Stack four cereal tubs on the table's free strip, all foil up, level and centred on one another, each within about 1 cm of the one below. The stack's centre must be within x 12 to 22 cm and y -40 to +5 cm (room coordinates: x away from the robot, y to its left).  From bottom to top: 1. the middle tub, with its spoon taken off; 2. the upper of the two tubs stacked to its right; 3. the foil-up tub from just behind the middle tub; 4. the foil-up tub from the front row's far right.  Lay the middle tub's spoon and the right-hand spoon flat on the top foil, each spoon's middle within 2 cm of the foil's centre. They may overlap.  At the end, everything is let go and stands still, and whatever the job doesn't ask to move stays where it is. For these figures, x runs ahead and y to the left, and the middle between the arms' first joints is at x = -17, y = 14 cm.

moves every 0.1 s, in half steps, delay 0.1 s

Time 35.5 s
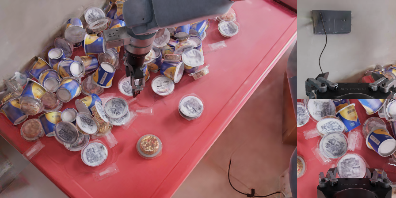C559 R483707383486599496471500596070e549570351 L395665295443528577580500560104e452674153

R509492496
R506502501
R505502503
hold
hold
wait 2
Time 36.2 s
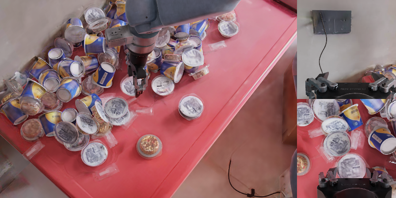C559 R484705382486599496470500596070e552567350 L395665295443528577580500560104e452674153

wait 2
R526496506503502499490e517492497
R592490517506504496490e564476494
R663488510505504494490e616464487
R691496475e652468478
R667510427495500502490e657484472
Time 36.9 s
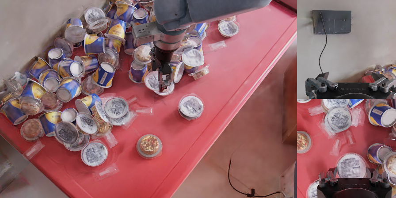C559 R507703385490599500472497596070e566564348 L395665295443528577580500560104e452674153

R615518401490498506490e634500474
R557514417490496506490e586506481
R516504459496496504490e536504491
R498498490
hold
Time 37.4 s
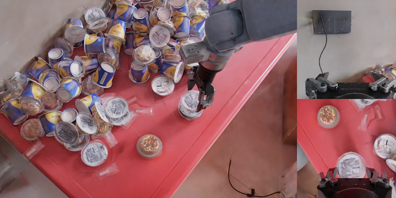C559 R528706370487599496471500596070e590563344 L395665295443528577580500560104e452674153

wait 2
R497512501
R496524503
R499522502
R498510504
R496502503500500500519
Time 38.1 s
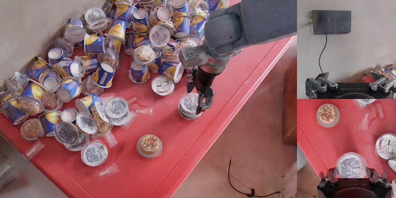C559 R528710370487599495470501596070e589565345 L395665295443528577580500560104e452674153

R498502504500500500519
R498500504500502500515
hold
hold
hold
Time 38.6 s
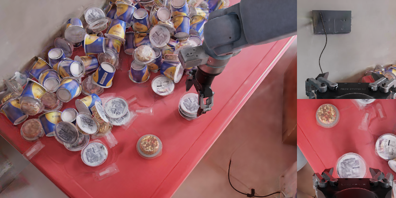C559 R528710370487599495471501596088e589565345 L395665295443528577580500560104e452674153

hold
R500486500502500501506
R503472499500500500506
R505454503500500500505
R508442511
R513434522
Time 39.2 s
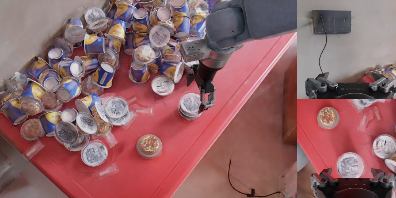C559 R528703371486599496471500596093e591562342 L395665295443528577580500560104e452674153

R522432531
R528432547
R528434550
R526446547
R524456541
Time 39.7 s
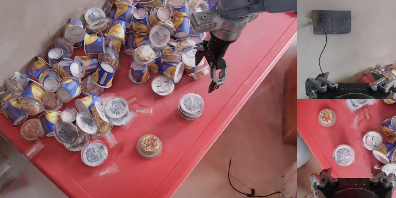C559 R534687378486599495471501596094e594555335 L395665295443528577580500560104e452674153

R516476526
R506490514
hold
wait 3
R501500507500502500500e496500503
R494508530499512502500e490510515
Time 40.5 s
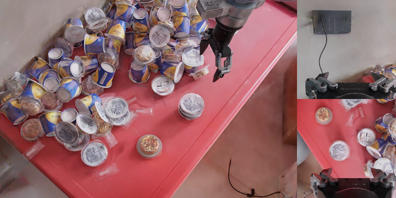C559 R536683383486599496471500596094e595554334 L395665295443528577580500560104e452674153

R486520560500526504500e484524532
R484530590501538507500e482540545
R492540614500548509500e478552552
R506550635500558509500e477562558
R526558645500564509500e480572557
